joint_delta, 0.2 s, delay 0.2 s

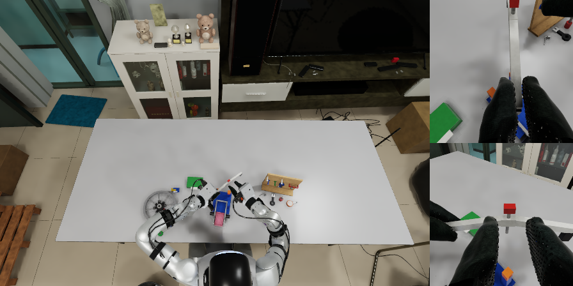R joints -28 -32 -2 -34 70 72 -18, 338 -47 238, 76 59 -27, 61 -79 -2, 23. L joints -84 68 -87 -22 -97 23 7, 320 26 202, 52 -67 -53, -79 -62 -1, 8. Camera 28 42 1169, 49 -1 -87, -1 -100 0

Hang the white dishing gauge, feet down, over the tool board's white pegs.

R479506548548436454546500 L500500500500500500500492
